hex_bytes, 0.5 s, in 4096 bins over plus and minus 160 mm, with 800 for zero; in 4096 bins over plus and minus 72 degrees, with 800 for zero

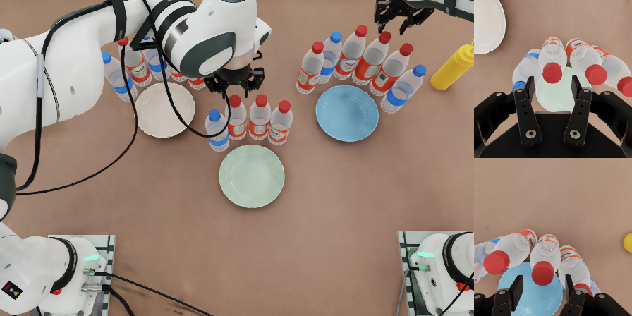R 403 797 626, 1 100 -1, 100 -1 -9, 54. L -21 792 432, 0 100 0, 100 0 5, 54. Camera 1048, -2 95 31, 100 2 0

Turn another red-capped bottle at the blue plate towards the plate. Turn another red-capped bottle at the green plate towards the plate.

8008017F78007FD7FF62E8017FB80D800800800627
